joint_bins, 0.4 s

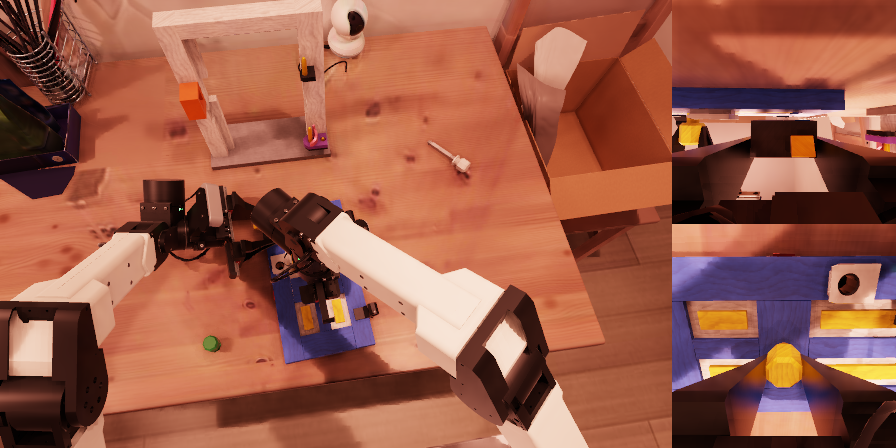R joints 40 136 117 -71 1 127, 360 -6 45, 1 1 -100, 100 5 1, 26. L joints -10 136 90 -11 65 54, 469 60 46, 7 -93 -36, 100 7 -1, 50. Camera 152 -4 752, 40 -7 -91, -16 -99 0

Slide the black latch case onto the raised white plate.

128 128 128 128 128 128 0 128 131 124 136 128 127 20
